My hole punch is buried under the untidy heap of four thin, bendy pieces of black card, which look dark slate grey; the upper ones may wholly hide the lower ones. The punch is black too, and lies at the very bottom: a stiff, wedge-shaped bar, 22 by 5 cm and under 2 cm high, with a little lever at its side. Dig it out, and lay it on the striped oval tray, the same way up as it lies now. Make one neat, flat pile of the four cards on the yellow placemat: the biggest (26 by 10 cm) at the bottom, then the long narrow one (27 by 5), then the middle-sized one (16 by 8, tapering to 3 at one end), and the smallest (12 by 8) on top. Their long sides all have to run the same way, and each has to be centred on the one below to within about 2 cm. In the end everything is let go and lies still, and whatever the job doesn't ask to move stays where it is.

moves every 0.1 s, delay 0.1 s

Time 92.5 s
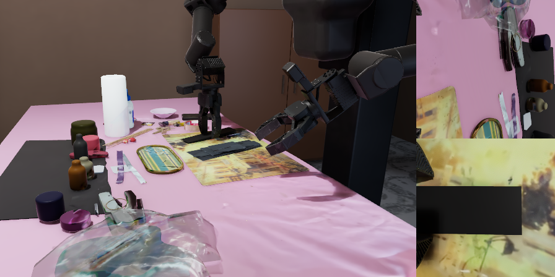C517 R500601574501600499444501583050e503478633 L527575465420559491489499599109e657503479

R499501501501500501482
R500501501500500500482
R500501501500500500482
R500494501
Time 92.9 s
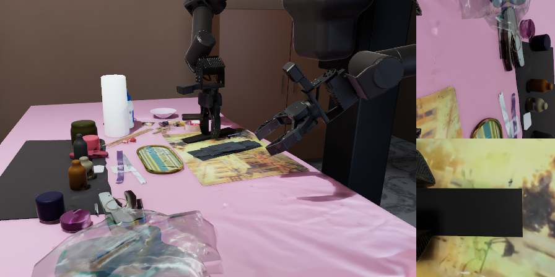C517 R500601574500600500444500583051e504477634 L527575465420559491489499599109e657503479

R500487501
R500471499
R499458497
R496470495e507492512
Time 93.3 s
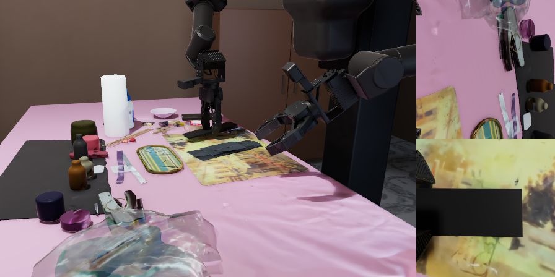C517 R501591575501600501444500583051e505475636 L527575465420559491489499599109e657503479

R496488495e504500505
R500498497
R500499498
R500499498
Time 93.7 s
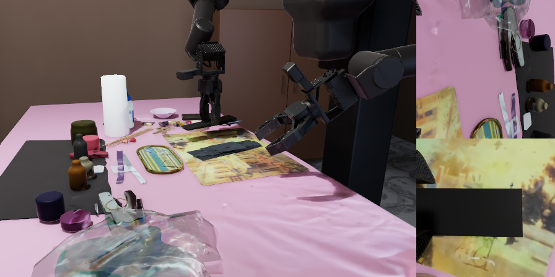C517 R500589574500600500444500583051e505473637 L527575465420559491489499599109e657503479

R500499498
R500499498
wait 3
R493500488500492500490
R485500476500485500490
R476499469500482501490
R475499470500482501490
